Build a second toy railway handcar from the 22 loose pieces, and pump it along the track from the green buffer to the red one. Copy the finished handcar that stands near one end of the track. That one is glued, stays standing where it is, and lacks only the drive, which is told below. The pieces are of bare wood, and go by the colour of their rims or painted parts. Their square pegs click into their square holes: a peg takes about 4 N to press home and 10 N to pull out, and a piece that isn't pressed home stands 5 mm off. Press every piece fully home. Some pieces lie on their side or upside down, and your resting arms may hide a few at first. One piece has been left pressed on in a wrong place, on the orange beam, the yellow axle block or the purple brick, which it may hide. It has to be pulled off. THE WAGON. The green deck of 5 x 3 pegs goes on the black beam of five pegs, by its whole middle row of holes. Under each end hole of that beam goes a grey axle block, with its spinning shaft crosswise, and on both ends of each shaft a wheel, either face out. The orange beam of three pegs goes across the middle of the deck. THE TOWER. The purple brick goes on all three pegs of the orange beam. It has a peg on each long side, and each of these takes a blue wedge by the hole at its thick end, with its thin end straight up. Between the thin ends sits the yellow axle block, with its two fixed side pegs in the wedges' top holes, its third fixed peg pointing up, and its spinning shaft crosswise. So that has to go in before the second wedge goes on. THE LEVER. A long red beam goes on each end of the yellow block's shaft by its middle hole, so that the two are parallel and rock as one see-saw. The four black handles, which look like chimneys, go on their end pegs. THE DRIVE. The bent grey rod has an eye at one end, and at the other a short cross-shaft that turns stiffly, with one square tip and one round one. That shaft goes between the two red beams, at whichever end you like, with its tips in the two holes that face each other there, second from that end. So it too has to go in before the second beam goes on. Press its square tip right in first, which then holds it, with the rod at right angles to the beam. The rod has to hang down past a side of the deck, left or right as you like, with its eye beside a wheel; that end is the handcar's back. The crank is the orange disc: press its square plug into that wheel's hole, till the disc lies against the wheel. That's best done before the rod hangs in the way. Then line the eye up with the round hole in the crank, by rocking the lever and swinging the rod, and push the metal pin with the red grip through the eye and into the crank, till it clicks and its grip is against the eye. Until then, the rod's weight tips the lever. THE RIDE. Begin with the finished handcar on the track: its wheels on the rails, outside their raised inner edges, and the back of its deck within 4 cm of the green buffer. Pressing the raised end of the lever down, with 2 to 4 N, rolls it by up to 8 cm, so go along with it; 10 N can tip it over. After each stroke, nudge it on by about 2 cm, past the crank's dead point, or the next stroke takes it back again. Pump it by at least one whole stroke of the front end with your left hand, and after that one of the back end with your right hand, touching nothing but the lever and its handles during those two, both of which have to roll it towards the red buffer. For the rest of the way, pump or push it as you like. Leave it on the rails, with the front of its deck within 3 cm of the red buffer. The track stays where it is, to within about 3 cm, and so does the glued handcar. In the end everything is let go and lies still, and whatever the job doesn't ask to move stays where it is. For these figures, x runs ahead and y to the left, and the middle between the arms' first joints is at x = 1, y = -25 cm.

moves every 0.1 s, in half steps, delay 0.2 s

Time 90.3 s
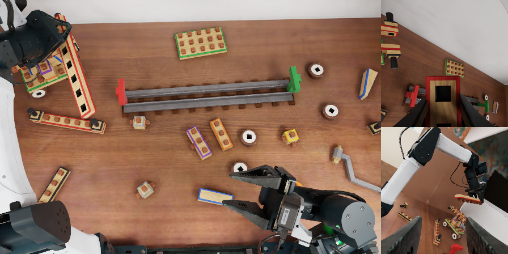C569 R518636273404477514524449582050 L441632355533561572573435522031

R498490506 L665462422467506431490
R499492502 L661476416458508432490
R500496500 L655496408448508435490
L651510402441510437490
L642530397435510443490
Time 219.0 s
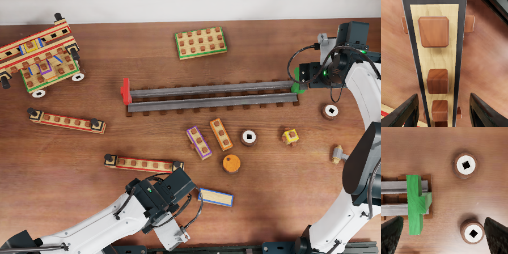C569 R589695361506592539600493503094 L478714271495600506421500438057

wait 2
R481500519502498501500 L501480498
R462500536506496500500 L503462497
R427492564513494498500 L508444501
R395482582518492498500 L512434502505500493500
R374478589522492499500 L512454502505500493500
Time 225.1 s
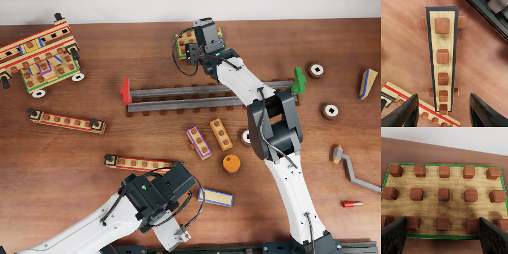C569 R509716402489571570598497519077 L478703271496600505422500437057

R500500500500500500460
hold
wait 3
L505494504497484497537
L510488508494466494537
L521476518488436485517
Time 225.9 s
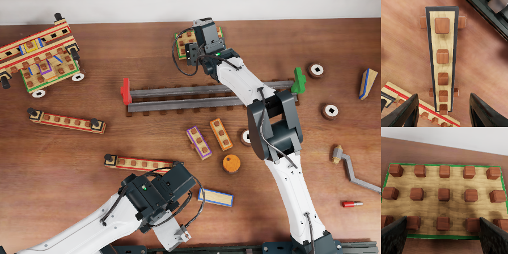C569 R509716402489571570598497519077 L478703271495600505422500437076

L529468527481412481500
L533464533476396479500
L535462533472390477500
L536460536469386479500
L536458538465384479500
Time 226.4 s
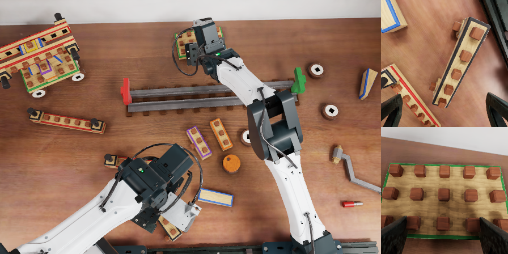C569 R509716402489571570598497519077 L483696276505600496462498407093

L532456543462384481500
L530456547460384480500
L527454552459384479500
L526452553456384480500
L521452556452386479500
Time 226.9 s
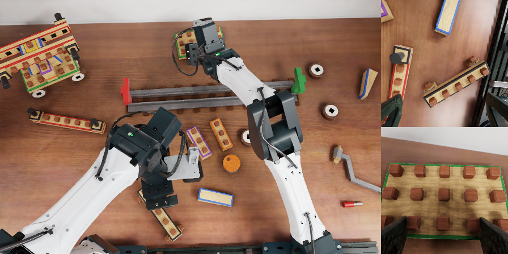C569 R509716402489571570598497519077 L488686286524596486531478408093

L519450560450388480500
L512450563448388480500
L510450567446390479500
L504448569442392478500
L499448570439394475500
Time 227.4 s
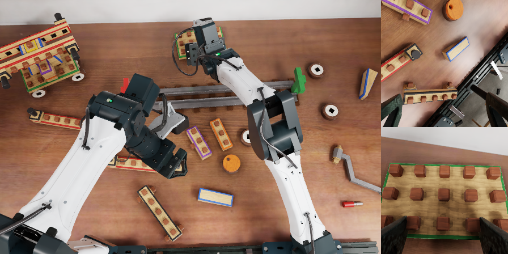C569 R509716402489571570598497519077 L489676298546588485578452459093

L494446572435394473500
L490446573434396471500
L484446577430400469500
L479446578429402467500
L476450576428408464500
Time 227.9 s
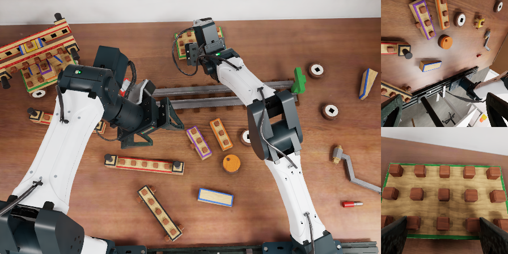C569 R509716402489571570598497519077 L486665313566575493572439533093

L475452572428412462500
L487466561436428465500
L499480552445440468500
L518500538461462478500
L530516523473476486500
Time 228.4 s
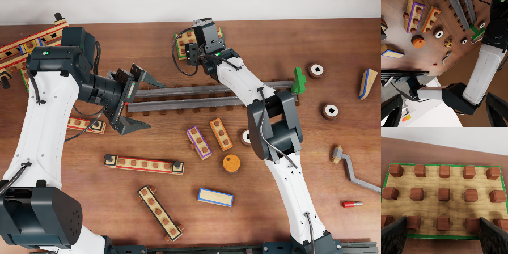C569 R509716402489571570598497519077 L482657325579561505532452582093

R500472500 L524524510478488490500
R499444497 L516526497481492493500
R500396489501494498490 L505518498487496495500
R498350482503490497490 L501516496489498496500
R497312459507476492490 L501512496492498497500
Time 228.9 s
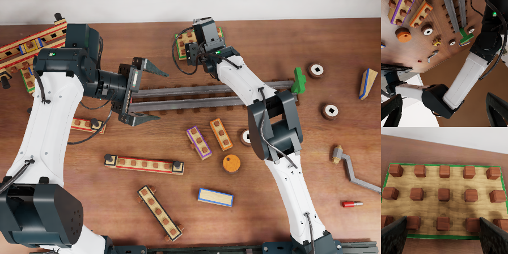C569 R509715400490574566598497519077 L484658329582557509520457588093

R496276446512464489490 L503512499492498497500
R494260426517454489490 L501514496492498497500
R497270406517450487490 L500508500
R498306385514444484490 L499506502
R497340370509442480490 L499504504
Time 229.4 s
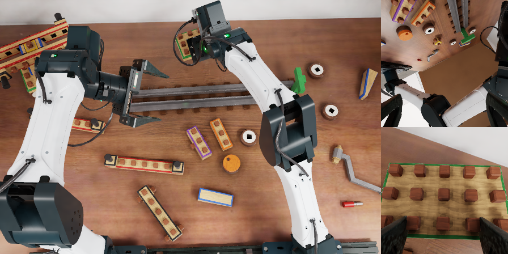C569 R512688388486579560592488538077 L485659328582556508519460590093

R492368353506438477490 L499504504
R488380346508434477490 L499504502
R483394337512432479490 L499504502
R478404333514430479490 L499504502
R459436338514430477490
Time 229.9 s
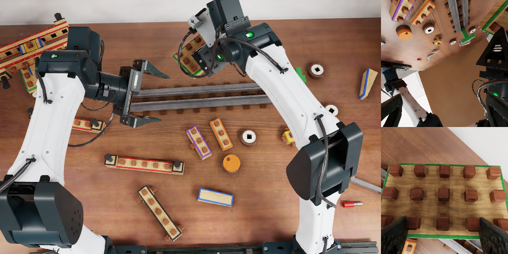C569 R513668361478583551570477568077 L485659328582556508519460590093

R443466349517432476490
R438494373517442476490
R445506396517454476490
R471494424517466483490
R496478437517476489490
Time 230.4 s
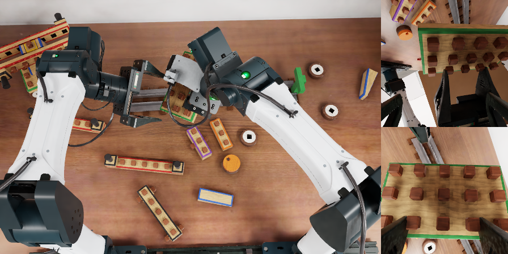C569 R501665333471586542531467589077 L485659328582556508519460590093

R509464461517486495490
R510460476515492501490
R510466484512496502490
R509472486509498503490
R509474486509498503490
